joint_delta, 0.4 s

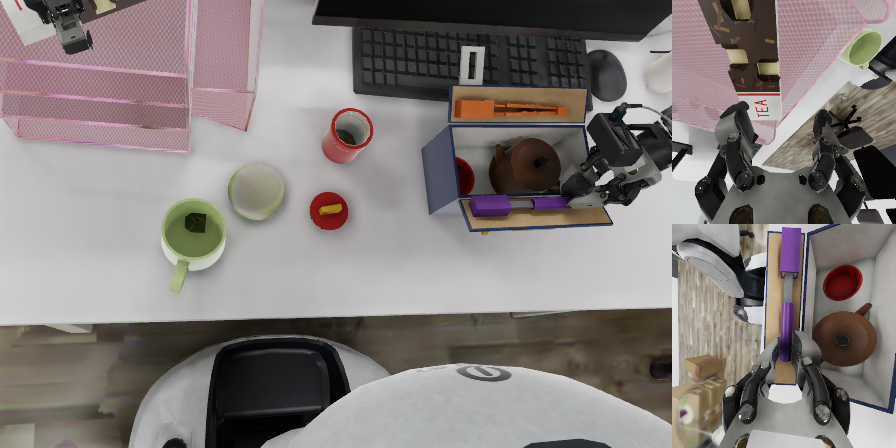R joints -152 65 78 -67 -56 -52 -76, 344 -332 137, -37 61 -70, 91 10 -40, 15. L joints -40 -48 42 -78 -18 -38 -72, 480 312 294, 0 -1 -100, -88 -47 0, 81. Camera 151 189 851, 20 -24 -95, -4 -97 24

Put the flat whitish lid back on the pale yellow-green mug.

R501534484477545509511496 L442528518357498589518505
